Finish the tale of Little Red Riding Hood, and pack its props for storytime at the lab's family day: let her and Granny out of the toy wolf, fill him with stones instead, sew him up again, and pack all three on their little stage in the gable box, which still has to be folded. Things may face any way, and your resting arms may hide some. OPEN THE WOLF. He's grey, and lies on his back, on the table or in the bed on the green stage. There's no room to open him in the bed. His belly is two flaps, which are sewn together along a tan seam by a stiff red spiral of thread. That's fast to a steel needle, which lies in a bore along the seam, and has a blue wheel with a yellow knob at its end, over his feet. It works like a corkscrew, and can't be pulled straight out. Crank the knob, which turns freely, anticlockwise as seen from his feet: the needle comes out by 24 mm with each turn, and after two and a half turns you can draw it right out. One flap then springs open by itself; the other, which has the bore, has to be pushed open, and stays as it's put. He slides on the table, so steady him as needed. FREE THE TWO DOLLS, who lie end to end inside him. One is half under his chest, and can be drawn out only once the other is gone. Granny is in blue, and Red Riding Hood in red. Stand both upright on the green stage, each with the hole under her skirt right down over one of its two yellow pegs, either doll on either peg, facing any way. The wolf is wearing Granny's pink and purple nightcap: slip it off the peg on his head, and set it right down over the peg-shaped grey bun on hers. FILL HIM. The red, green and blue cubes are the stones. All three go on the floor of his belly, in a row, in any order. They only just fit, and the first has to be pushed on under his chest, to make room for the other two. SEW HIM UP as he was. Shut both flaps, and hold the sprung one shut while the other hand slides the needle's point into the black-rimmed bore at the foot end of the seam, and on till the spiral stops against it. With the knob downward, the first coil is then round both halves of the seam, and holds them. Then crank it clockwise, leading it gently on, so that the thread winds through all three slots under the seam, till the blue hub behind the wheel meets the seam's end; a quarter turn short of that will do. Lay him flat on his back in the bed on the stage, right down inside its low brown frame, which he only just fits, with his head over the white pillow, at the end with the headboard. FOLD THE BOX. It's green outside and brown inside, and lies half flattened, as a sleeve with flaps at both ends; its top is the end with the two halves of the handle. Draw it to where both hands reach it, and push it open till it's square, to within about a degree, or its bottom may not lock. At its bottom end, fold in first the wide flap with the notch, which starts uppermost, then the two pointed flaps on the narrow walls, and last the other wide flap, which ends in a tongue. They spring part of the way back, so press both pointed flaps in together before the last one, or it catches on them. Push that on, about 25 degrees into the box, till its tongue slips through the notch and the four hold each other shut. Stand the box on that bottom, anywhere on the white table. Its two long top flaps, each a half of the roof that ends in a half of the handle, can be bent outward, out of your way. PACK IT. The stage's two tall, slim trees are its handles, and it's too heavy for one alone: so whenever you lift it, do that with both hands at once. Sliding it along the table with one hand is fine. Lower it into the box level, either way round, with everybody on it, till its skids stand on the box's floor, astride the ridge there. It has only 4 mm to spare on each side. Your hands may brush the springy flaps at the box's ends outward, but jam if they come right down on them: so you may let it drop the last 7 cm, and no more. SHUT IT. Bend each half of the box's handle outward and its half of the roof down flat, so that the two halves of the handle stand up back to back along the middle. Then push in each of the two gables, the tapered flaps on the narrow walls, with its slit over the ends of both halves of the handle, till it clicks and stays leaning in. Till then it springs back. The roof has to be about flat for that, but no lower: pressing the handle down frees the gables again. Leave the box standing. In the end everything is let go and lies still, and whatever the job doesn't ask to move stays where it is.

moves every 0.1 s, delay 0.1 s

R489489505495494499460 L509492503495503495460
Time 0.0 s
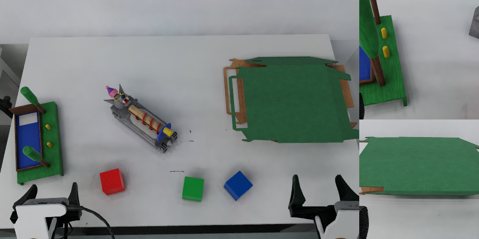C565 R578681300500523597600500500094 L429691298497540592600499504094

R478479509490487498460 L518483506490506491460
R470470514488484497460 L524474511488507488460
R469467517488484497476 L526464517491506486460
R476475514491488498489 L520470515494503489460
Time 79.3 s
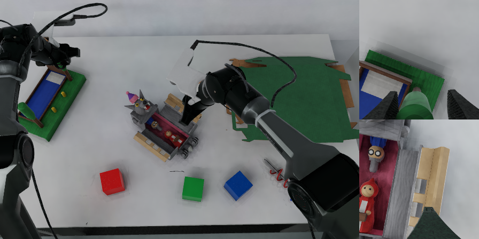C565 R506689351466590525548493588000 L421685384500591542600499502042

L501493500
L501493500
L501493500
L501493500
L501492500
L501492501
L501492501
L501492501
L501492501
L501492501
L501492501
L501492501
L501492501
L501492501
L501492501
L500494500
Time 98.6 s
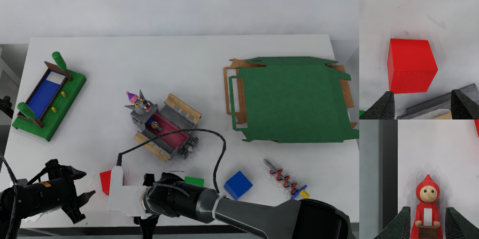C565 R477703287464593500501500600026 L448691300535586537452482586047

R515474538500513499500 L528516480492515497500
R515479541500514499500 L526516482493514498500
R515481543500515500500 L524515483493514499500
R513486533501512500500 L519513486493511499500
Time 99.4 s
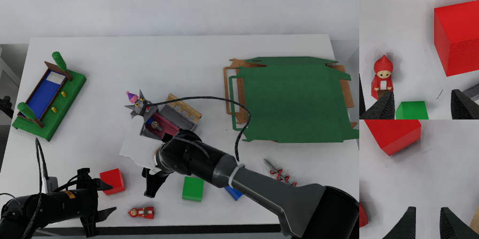C565 R484692310463592510528500596022 L462695292546585525481482596047

R514496535500512499500 L517521485493510501500
R514497537500514499500 L518524484493512502500
R515497541500515499500 L520527483493513502500
R513497534500513499500 L516523485493510502500
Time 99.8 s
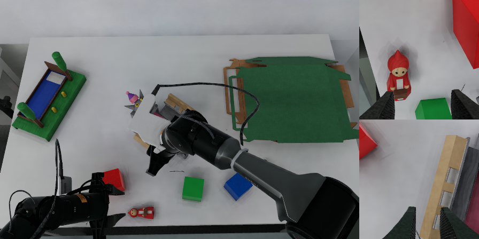C565 R487690322465592515541501591022 L468699289548585520493481598047

R512500530500511499500 L511521488493506502500
R511503526500509499500 L508520491493504503500
R510504524500508499500 L506519491493503503500
R509503521500508499500 L505518491494503503500
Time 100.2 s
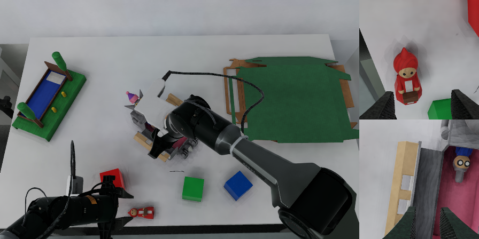C565 R490691331467593518551501586022 L472702288550585517500480598047

R508500518501507500500 L503517491493502503500
R507499515501506500500 L502516491493502503500
R507498514501505500500 L502515491493502503500
R506498514501504500500 L502515490493502503500
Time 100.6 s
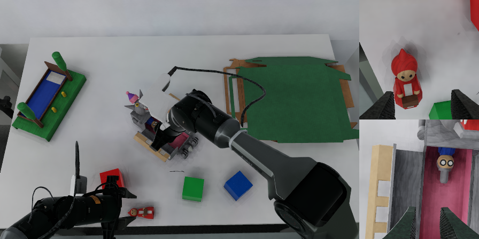C565 R491693335468593519556502583022 L473704289550585517501479598047

R506498514502504500500 L502515490493502503500
R506498514502504499500 L501516490493502503500
R505497511502504500500 L500515490493502503500
R504496509502503500500 L500514490493501503500
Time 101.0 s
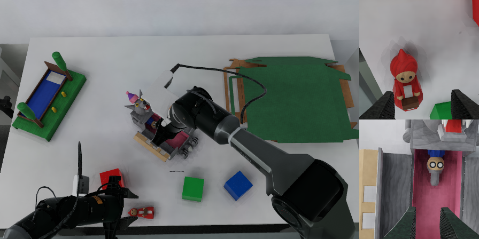C565 R492694337469593520559502581022 L474705289550585518502479598047

R504495507 L499513490493501503500
R503495506 L499513489493501503500
R503495506 L499512489492501503500
R503495506 L499512489492501503500
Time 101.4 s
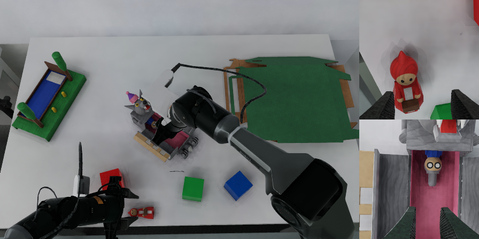C565 R492694338469593520560502580022 L474705289550585518502479598047

R503495506 L499513490492501504500
R503495506 L499512490492501504500
R503495506 L499512490492501503500
R503495506 L499511491493502503500
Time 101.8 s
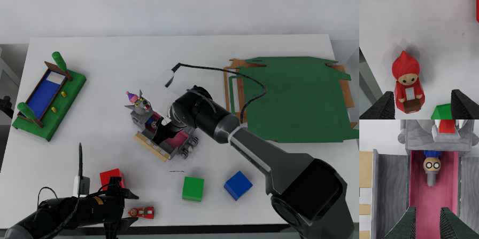C565 R492694338470593521560502580022 L474705288550585517501479598047

R502496504 L499511491493502503500
R501497502 L499511491493501503500
R500497501 L499511490493501503500
R500497501 L499512491492501503500
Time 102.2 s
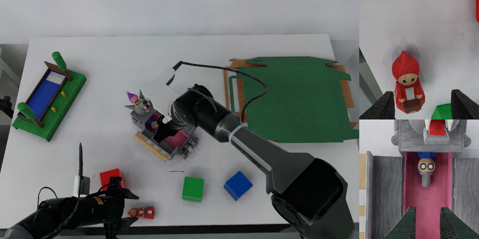C565 R493694339470593522561501580022 L474705288550585517502479598047

R500497501 L498512491492501503500
R501498500 L498512491493501503500
L499511490493502503500
L499512490492501503500
L498512490492501503500
L498512490492501503500
L499512490492501503500
L499512490492501503500
L499512490492501503500
L498512490492501503500
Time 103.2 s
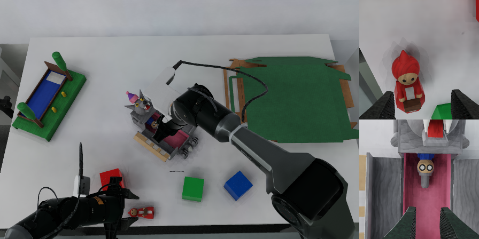C565 R493693339470593522561501580022 L474705288550585517502479598047

L498512490492501503500
L499512490492501503500
L498512491493501503500
L498511491493501503500
L498512491493501503500
L498512491492501503500
L498512491492501503500
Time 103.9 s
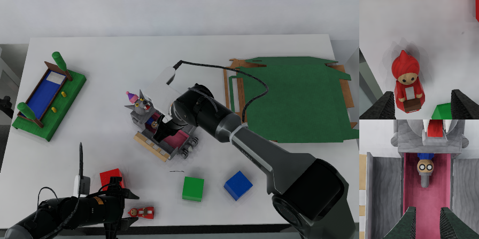C565 R493693339470593522561501580022 L474705288550585517502479598047

L498512491492500503500
L499512490492501503500
L499512490492501503500
L498512490493501503500
L498512490493500503500
L498512491492500503500
L498513491492501503500
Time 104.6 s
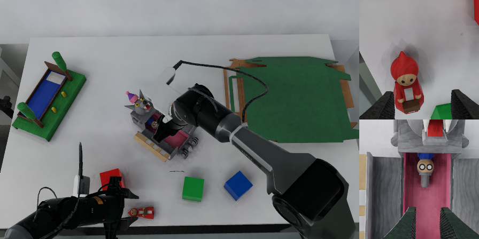C565 R493693339470593522561501580022 L474705289550585518502478598047

L498512490492501503500
L499512490492501503500
L499512490492501503500
L499512490492501503500
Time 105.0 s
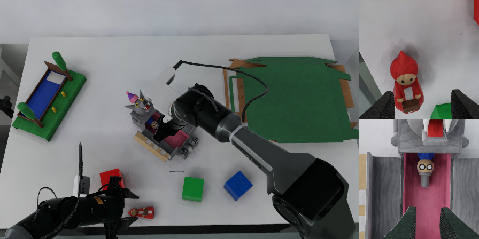C565 R493693339470593522561501580022 L474705289550585518502478598047

L498512490492501503500
L498512490492501503500
L498512490492501503500
L499512490492501503500
L499512490492501503500
L499512490492501503500
L498512490492501503500
L498512490492501503500
L499509491494501503500
L499508492494501502500
L499507492494501502500
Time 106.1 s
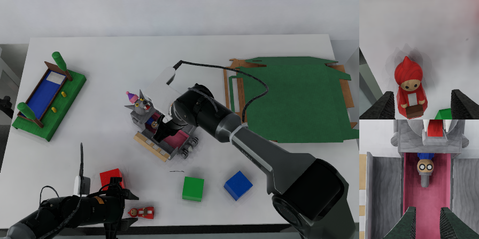C565 R493693339470593522561501580022 L474707288549586516502481598047

L499507492495501502500
L500507491494502502500
L500507492494501502500
L500507492495502502500
L500507492495501502500
L500507492495502502500
L499507493495502502500
L499507493495502502500
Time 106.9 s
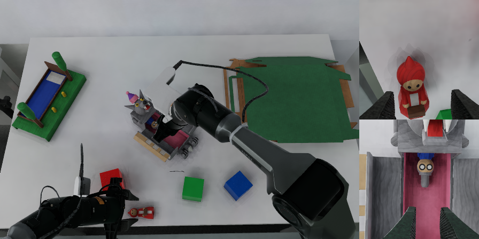C565 R493693339470593522561501580022 L474707288549586515502481598047

L499507493495501502500
L500507492495501502500
L500507492495501502500
L499507493495501502500
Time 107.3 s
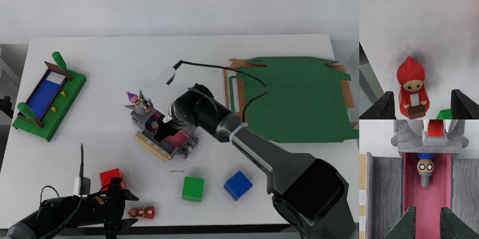C565 R493693339470593522561501580022 L474707288549586515502481598047

L499507493495502502500
L499507493495502502500
L499507493495501502500
L500507492495501502500
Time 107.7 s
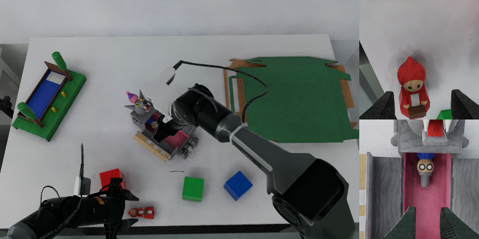C565 R493693339470593522561501580022 L474707288549586515502481598047

L499507493495501502500
L499506493495501502500
L499506493495502502500
L499507493495501502500
L499506493495502502500
L499506493495501502500
L499506493495502502500
L500506493495502502500
L500506493496502502500
L500506493495501502500
L499506494495501502500
L499506494495501502500
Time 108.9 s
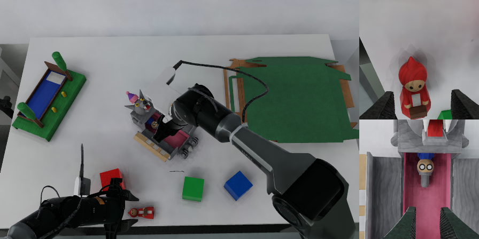C565 R493693339470593522561501580022 L474707287548586515502482598047

L499506494495501502500
L499507493495502502500
L499506493495502502500
L499506493495502502500
L500506493495501502500
L500506494495501502500
L499506494495501502500
L499506494496502502500
L500506494496502502500
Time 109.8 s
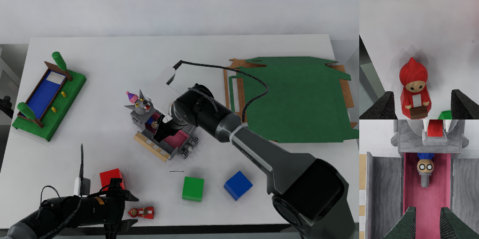C565 R493693339470593522561501580022 L474707287548586514502482598047

L500506494495502502500
L499506494495501502500
L499506494496501502500
L500506494496502502500
L500506494496502502500
L499506494496501502500
L499506494496501502500
L499506494496501502500
L499506494496502502500
L500506494496502502500
L500506494496501502500
L499506494496501502500
L499506494496501502500
L499506495496502502500
L499506495496502502500
L500505494496501502500
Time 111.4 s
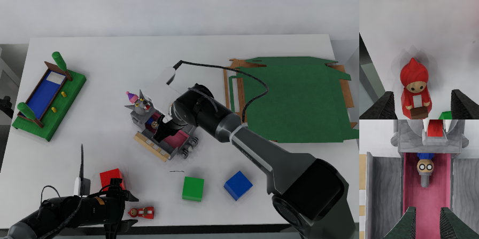C565 R493693339470593522561501580022 L474707287548586514502483598047

L500506494496501502500
L500505495496501502500
L500505495496502501500
L500505495496502501500
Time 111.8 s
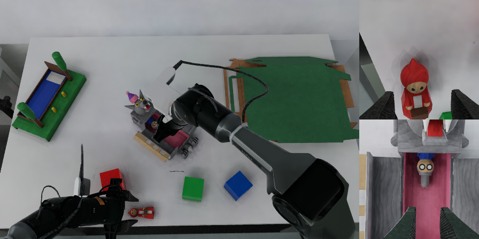C565 R493693339470593522561501580022 L474707287548587514502483598047

L500505494496502501500
L500506494496501502500
L500506494496501502500
L499506494496501502500
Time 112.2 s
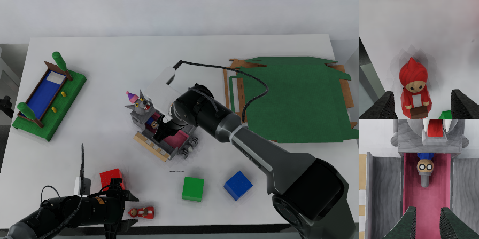C565 R493693339470593522561501580022 L474707287548586514503482598047

L500506494496501502500
L500506494496501502500
L500506495496501502500
L499506495496501502500
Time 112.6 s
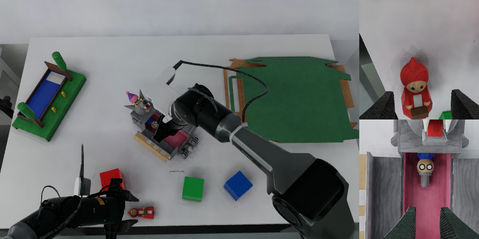C565 R493693339470593522561501580022 L474707287548586514502483598047

L499506495496501502500
L499505495496501502500
L499505495496501502500
L500505495496501502500
L500505495496501502500
L500505495496501501500
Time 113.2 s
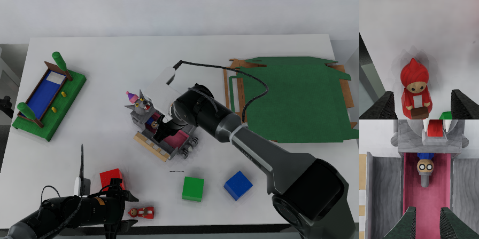C565 R493693339470593522561501580022 L474707287548587514502483598047

L500505495496502501500
L500505495496502501500
L500505494496501502500
L500506494496501502500
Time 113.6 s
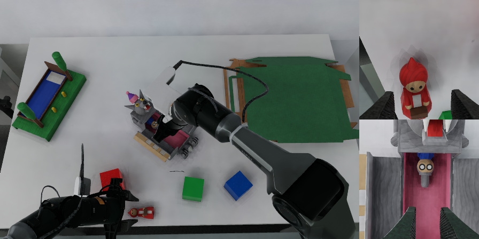C565 R493693339470593522561501580022 L474707287548586514503482598047

L500506494496501502500
L500505495496501502500
L500505495496501501500
L500505495496501501500
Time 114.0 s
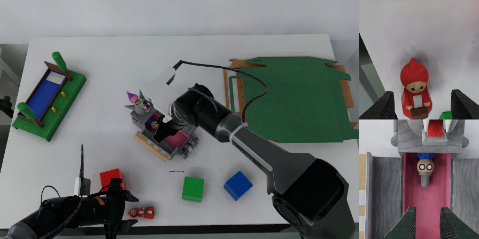C565 R493693339470593523561501580022 L474707287548587514502483598047

L500505495496502502500
L500505494496501502500
L499507494497502502500
L498508494497503503500
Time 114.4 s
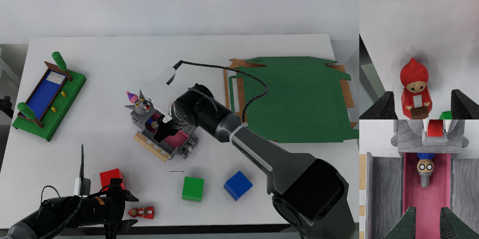C565 R493693339470593523561501580022 L474707287548587514502482598047

L498508494497503503500
L498508494497502503500
L498508494496502503500
L498508494496502503500
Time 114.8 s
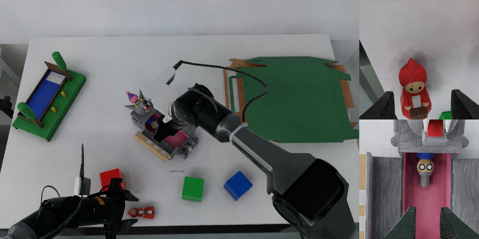C565 R493693339470593523561501580022 L474707287548587515503482598047

L499508493496502502500
L499507493496502502500
L499507493496502502500
L498508493496501502500
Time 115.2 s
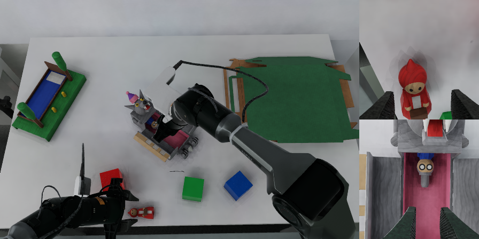C565 R493693339470593523561501580022 L474707287548587515504481598047

L498507493496501502500
L499507493496501502500
L499507494496501502500
L499507494496501502500
L499507494496501502500
L499507494496501502500
L499507494496501502500
L499507493496501502500
L499507494496501502500
L499507494496501502500
L499507493496501502500
L499507493496501502500
L499507493495501502500
L498507493495501502500
L498507494496501502500
L499507493496501502500
L499507493495501502500
L499506494495500502500
L500505494494499501500
L500505494494500501500
L500505494495500501500
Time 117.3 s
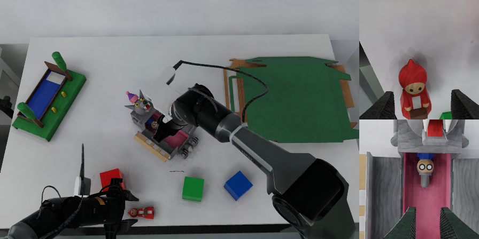C565 R493693339470593523561501580022 L474707287548587515503481598047

L500505493495501501500
L500505494495501501500
L500505494495501501500
L500505493495501501500
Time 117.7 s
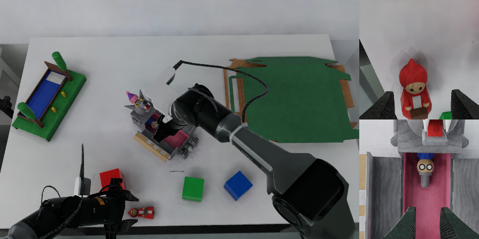C565 R493693339470593523561501580022 L474707287548586515503482598047

L500505493495501501500
L500505493495501501500
L500505493495501501500
L500505493495501502500
L500505493495501502500
L500505493495501501500
L500505494496502501500
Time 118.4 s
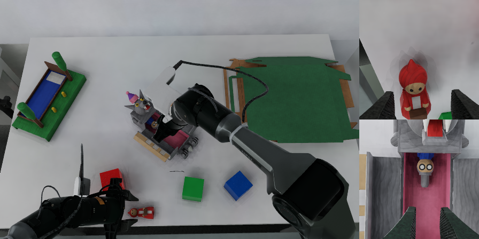C565 R493693339470593523561501580022 L474707287548587515502482598047

L500505494496502501500
L500505493496502502500
L500505493495501502500
L500505493495501502500
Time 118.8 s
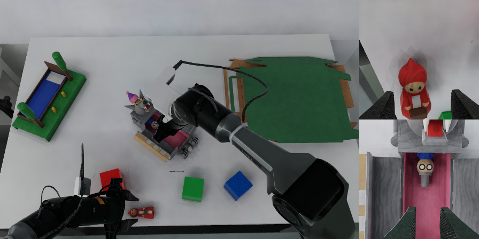C565 R493693339470593523561501580022 L474707287548586515502482598047

L500505494496501501500
L500505494496502501500
L500505494496502501500
L500505493496501501500
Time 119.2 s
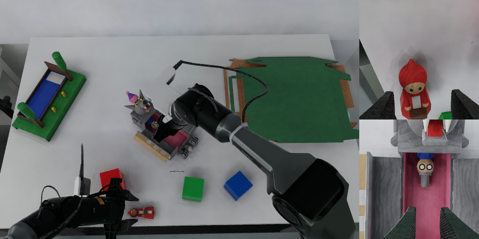C565 R493693339470593523561501580022 L474707287548586515502482598047

L500505493495501502500
L500505493495501502500
L500505494495501502500
L500505494496501501500
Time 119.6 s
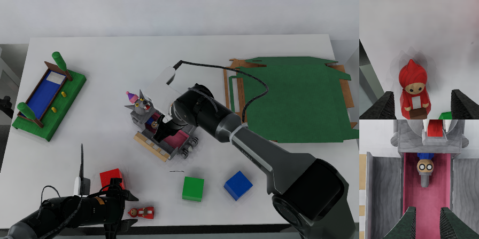C565 R493693339470593523561501580022 L474707288548587515502482598047

L501504494495501500500
L502502494495500500500
L502503493495500500500
L501503493495500501500
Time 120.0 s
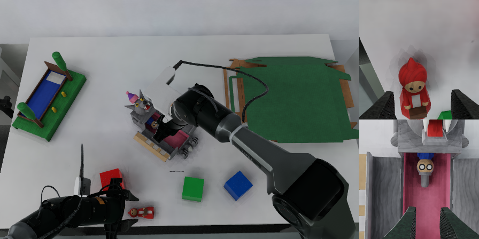C565 R493693339470593523561501580022 L474707287548586515501482598047

L501503494495501501500
L501503494495501501500
L501503494496502501500
L500504494496502501500
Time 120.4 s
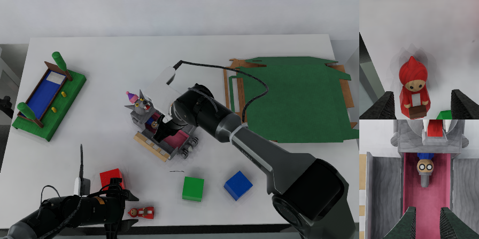C565 R493693339470593523561501580022 L474707287549586514500483599047

L500504494496502501500
L501504494496501501500
L501504494496501501500
L501504494496501501500
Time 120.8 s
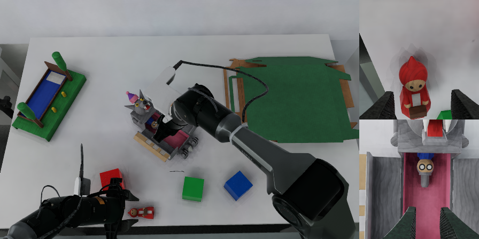C565 R493693339470593523561501580022 L474707287549586514501483599047

L500504494496501501500
L500504494496501501500
L500504494496501501500
L500504494496501501500
L500504494496501501500
L500504495496501501500
L500503496497500501500
L500502498
hold
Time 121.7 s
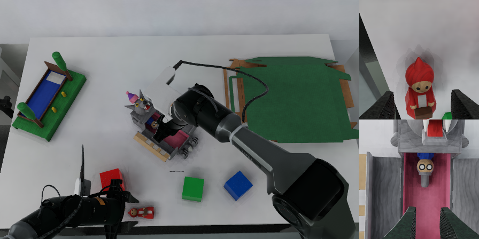C565 R493693339470593523561501580022 L474707286548587512501485599047

L500502499
hold
hold
L500502499
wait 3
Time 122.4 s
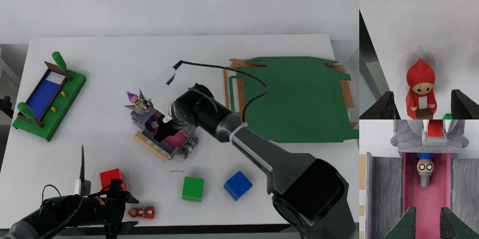C565 R493693339470593523561501580022 L474708286548587512501486599047

hold
hold
L502503500
L504506500500501501500
L504508502
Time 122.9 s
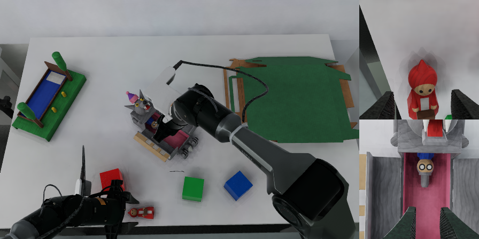C565 R493693339470593523561501580022 L474708286548587511502487599047

L504508503502500500500
L503506503
L502507502
L501509500501500501500
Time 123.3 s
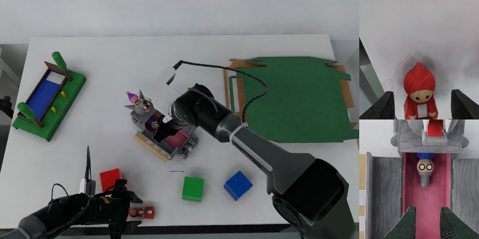C565 R493693339470593523561501580022 L476711287548587512502486599047

L501508499
L500505499
L498503499
L498502498
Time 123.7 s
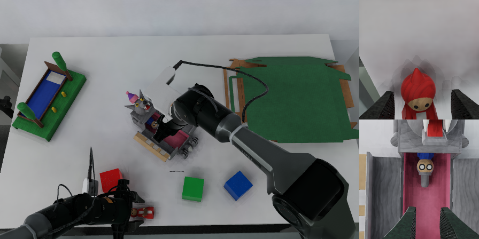C565 R493693339470593523561501580022 L477712287547587512502485599047

L497502498
L497502498
L497502498
L497502498
L497502499
L497502499
L497502499
L497502499
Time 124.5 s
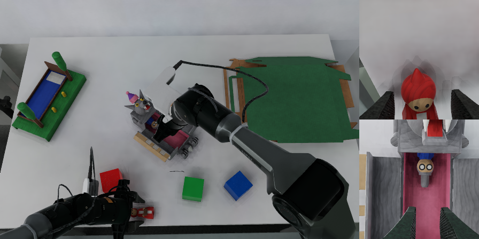C565 R493693339470593523561501580022 L477712287547587512503485599047

L497502499
L497502499
L497502499
L497502499
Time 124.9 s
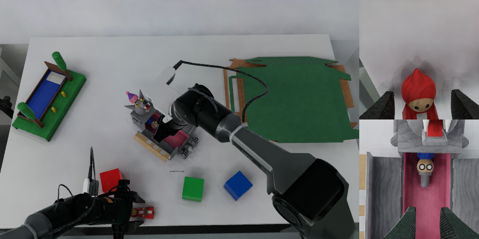C565 R493693339470593523561501580022 L477712287547587512503485599047

L497502499
L497502499
L497501498
L497501499
hold
L499500500500500500460
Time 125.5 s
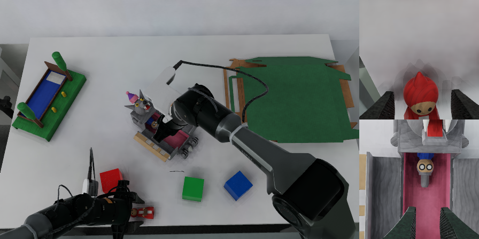C565 R493693339470593523561501580022 L477713287547588512503485599047

L499500499500500500460
L499500499500500500468
L499500499500500500478
L499500500500500500479
